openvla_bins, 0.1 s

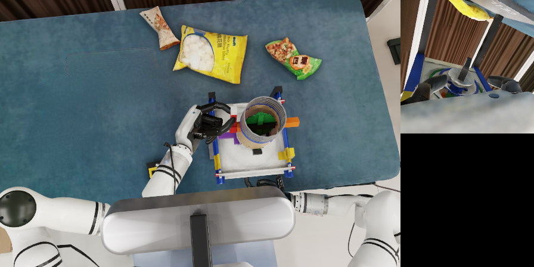R 169 104 999, -38 -92 12, -87 40 30, 59, tips -1 90 130, -12 141 148, -18 69 92, -34 75 80, -50 77 69. L 76 -39 770, 92 -30 -24, -8 -76 64, 12, tips -3 101 112, 16 115 143, 21 69 88, 37 74 78, 53 78 69. Camera 1119, 0 -23 -97

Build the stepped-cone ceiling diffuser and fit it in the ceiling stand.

128 128 128 128 128 128 136 128 128 128 128 128 128 128 128 128 128 128 128 128 128 128 128 129 127 140 127 127 0 128 128 128 128 128 128 128 128 128 128 128 128 128 128 128
